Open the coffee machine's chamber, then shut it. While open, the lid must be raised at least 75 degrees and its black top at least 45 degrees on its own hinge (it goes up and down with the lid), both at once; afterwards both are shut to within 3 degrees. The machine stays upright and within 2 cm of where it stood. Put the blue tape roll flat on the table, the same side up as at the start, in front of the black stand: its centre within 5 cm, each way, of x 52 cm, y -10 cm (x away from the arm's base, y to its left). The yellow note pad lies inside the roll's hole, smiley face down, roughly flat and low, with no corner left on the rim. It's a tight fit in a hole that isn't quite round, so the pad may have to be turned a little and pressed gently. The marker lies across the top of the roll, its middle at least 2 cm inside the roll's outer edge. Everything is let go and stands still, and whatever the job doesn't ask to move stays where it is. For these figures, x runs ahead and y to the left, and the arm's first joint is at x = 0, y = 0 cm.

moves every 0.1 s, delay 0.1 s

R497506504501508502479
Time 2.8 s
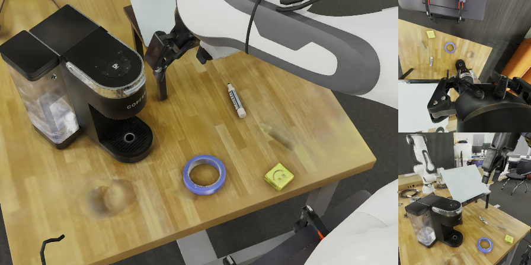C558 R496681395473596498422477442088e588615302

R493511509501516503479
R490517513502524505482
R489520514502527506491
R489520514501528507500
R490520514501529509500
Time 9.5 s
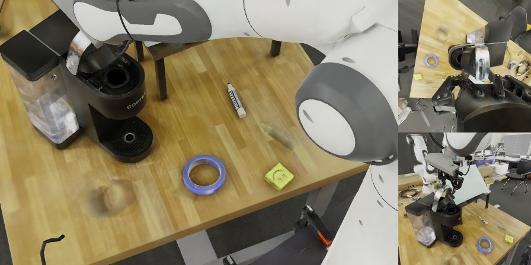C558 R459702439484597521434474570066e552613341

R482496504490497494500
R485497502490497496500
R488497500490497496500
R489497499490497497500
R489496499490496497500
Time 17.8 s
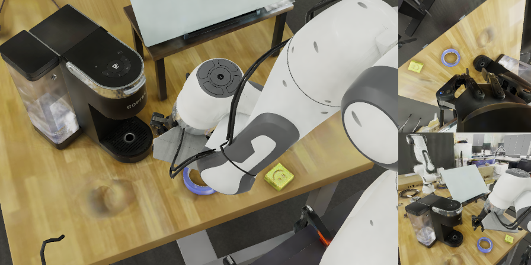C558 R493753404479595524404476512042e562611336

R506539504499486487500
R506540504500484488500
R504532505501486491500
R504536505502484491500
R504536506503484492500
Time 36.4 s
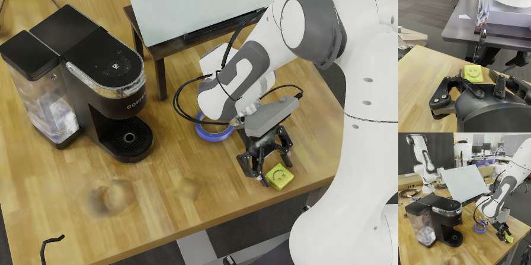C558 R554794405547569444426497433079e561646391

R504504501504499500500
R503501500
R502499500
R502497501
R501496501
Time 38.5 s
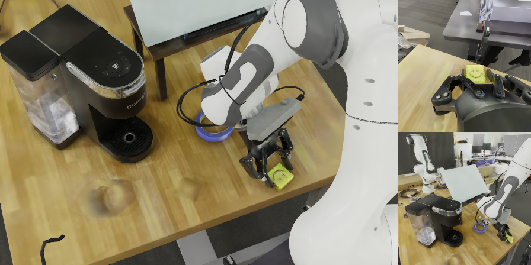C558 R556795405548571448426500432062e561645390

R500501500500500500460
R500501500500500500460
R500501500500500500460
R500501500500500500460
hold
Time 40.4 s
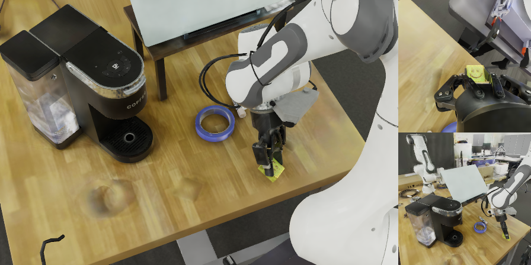C558 R550789408515584448452460422052e577637384

R484492503501490527490
R483493503502489527490
R483493503503489527490
R482495503504489527490
R481496504504489528490
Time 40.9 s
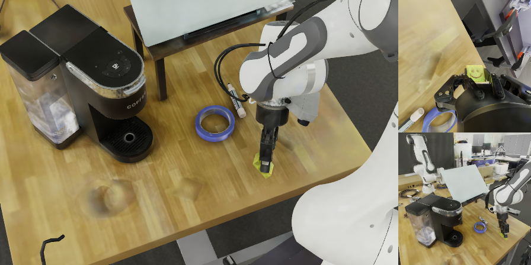C558 R545788410494587451477451416052e586636381

R480498504505489528490
R479499505506489528490
R478500505507490528490
R478499505508490528490
R478499506509490528490
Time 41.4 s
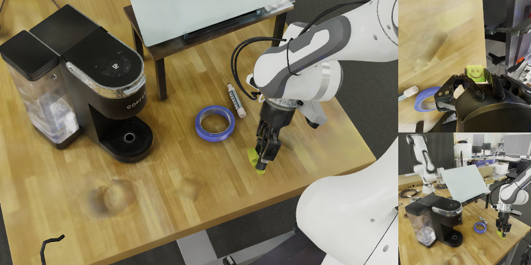C558 R540788412474586456505456410052e598639379

R478499506510490528490
R479501506511491528490
R479502506512491528490
R482506505513492526490e543535495
R485508504512493524490e540536495
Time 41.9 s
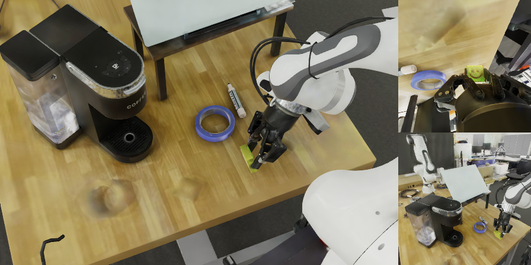C558 R535788414452580464529476407052e613647377

R488508502510494520490
R489508502509495517490
R490508502508496514490
R492508502508496512490
R494508502507496511490
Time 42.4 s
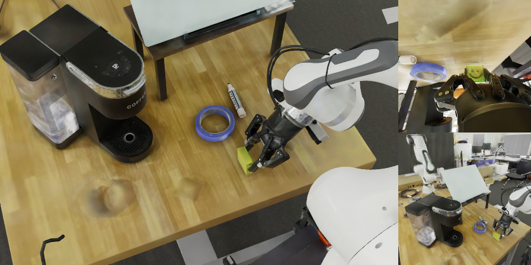C558 R533791415440574470536491407052e623656374

R495506501505496508490
R497505501504497505490
R498503502503498503490
R498503502502498502490
R499502502
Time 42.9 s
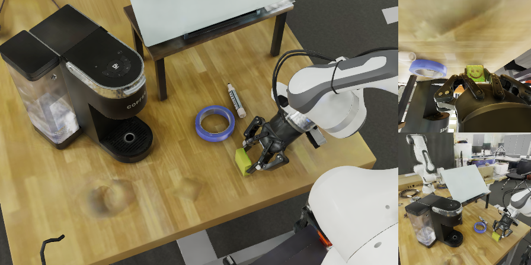C558 R532793415435571472538498408052e627661373

R499502501
R499502502
R500502502
R500502502
hold
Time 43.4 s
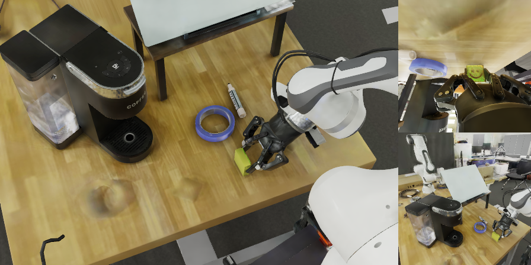C558 R532793415435571472539500408052e627661373

hold
R501501498
R502500498
R502500498
R502500498
R501500498
R501500498
hold
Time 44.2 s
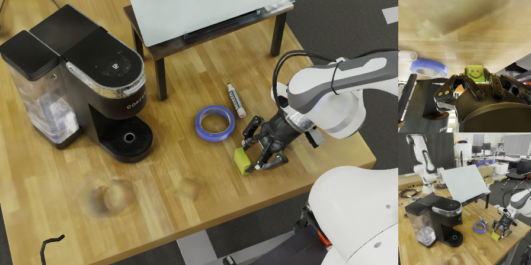C558 R532793415435570472539500408052e627662373

hold
R501500500500500499515
R501500500500500499515
R501500500500500499515
R501500500500500499508
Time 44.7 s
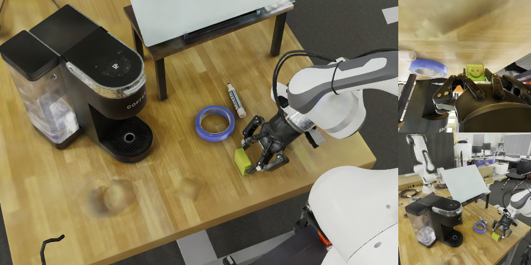C558 R532793415435570472540500408063e627662374

hold
hold
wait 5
R500500499503500492515
R499501499506500485515
R498501499510500478512
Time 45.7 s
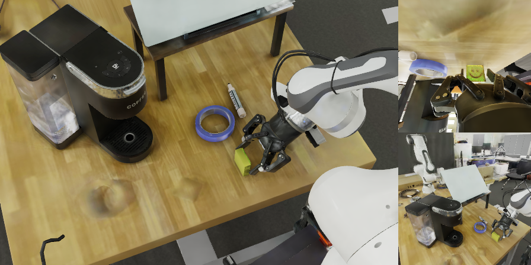C558 R532794416437573473540500408078e623659375

R497500497511500474500
R499498495512500472500
R502497495513501471500
R505496496514501471500
R507494497514502472500
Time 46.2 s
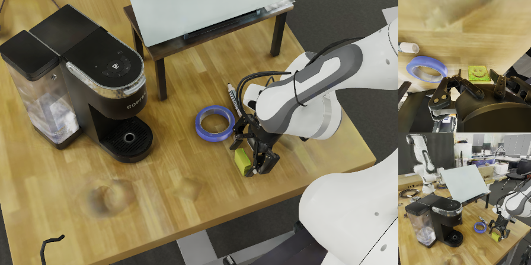C558 R530796416461590481541499409081e602645381

R506493498514502473500
R505492498514502474500
R504494496512502478500
R503495495510503482500
R503497494510503482500
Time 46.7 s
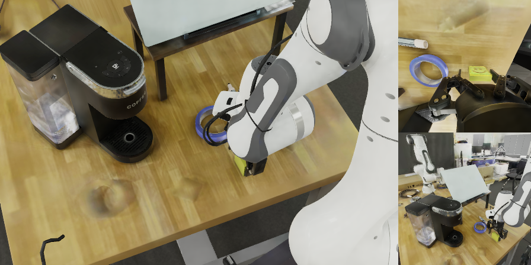C558 R530795417493600495542499409081e564632379

R505501492509503483500
R506503492508503485500
R506504491508503483500
R508506491509503480500
R511508491509503476500
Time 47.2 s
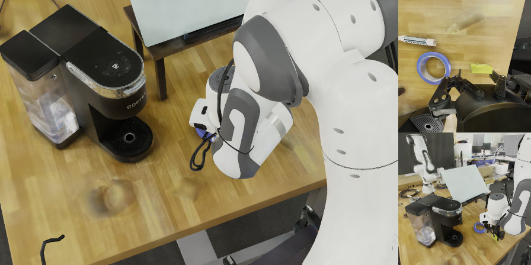C558 R528792417514599508541501409081e539629366

R512511493510502474500
R513512497511502473500
R514512503512502472500
R515512507512502471500
R515511510513502471500
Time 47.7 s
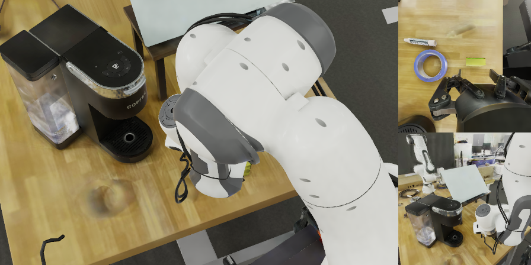C558 R527791412541589519541500409081e519633350

R515511511513501471500
R516510511510501478500
R516510511507501485500
R517510511504502491500
R518508510503503494500
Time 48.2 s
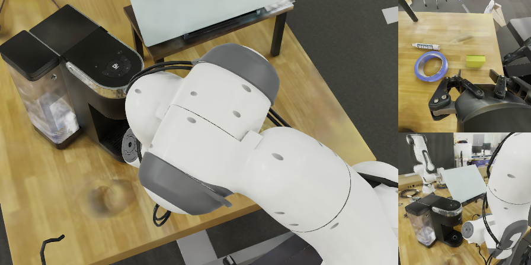C558 R526792413562573528542500409081e507642341

R518506508502503496500
R517506505501502496500
R514507503500502497500
R509506502
R504505501
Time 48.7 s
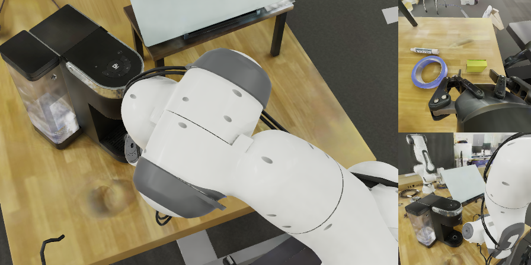C558 R530793415565571528540500408081e505644342

R500503500
R497501498
R497500498
R498499498
R499499498
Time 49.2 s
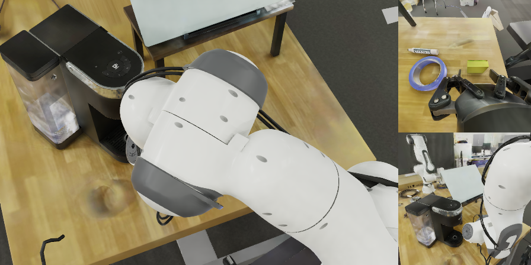C558 R530794415565570528540500408081e504646343

R500499499
hold
R500498499
R500498499
R500498499
R500498499
R500498499
R500498499
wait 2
R501500498
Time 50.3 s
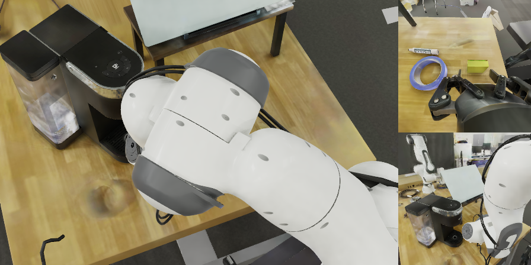C558 R530794415565571528539500408081e505645343

R501500498
R501501498
R503501497
R504501496
R503500497
R502500498
R500500499501500501460
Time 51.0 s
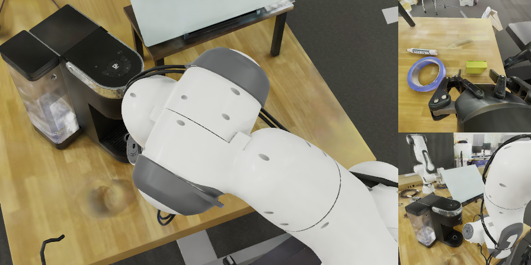C558 R531794414566570527539499408081e505645343

R499500499501500501460
R499500500501500501460
R499500500501499501460
R499500500500499501460
R499501500500499501460
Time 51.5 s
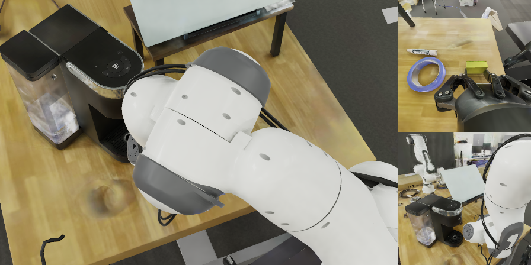C558 R531793414566570527539499408052e505645343

R499501500500499501460
R499501500500499501460
hold
hold
hold
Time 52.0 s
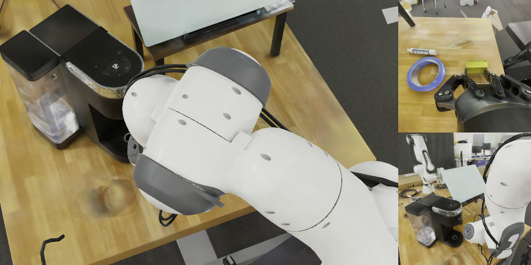C558 R531793414565571528540499408052e505645343

hold
R498487503498501507490
R497473505496501514490
R494469513493502520490
R493469519491502523490
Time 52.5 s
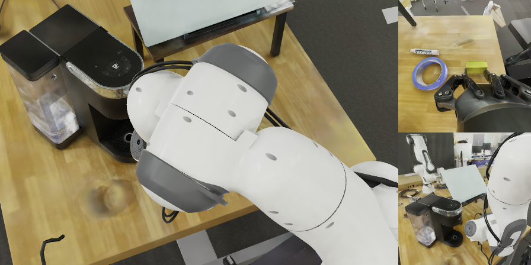C558 R530791416560575528540502408052e508642344

R491474524489503525490
R491478529489503525490
R490482530488503525490
R487484529488503525490
R485485529489502525490
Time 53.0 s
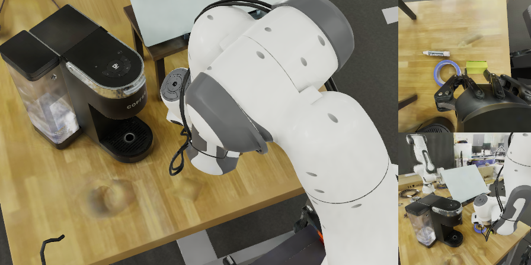C558 R527783425535592518535505407052e527629355

R483485531489502525490
R483487533489501524490
R483490533490501524490
R488495525492500517490
R488502521492500515490
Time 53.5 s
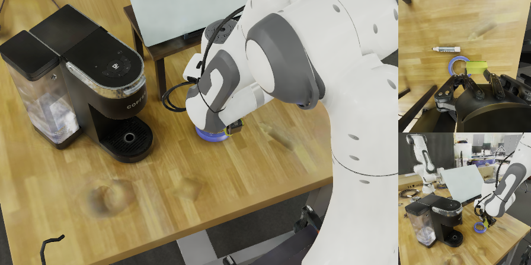C558 R523778436505600507530505405052e546625365

R486507516491500514490
R484510513490500515490
R487512510491500511490
R488514510491500510490
R487515508492500509490
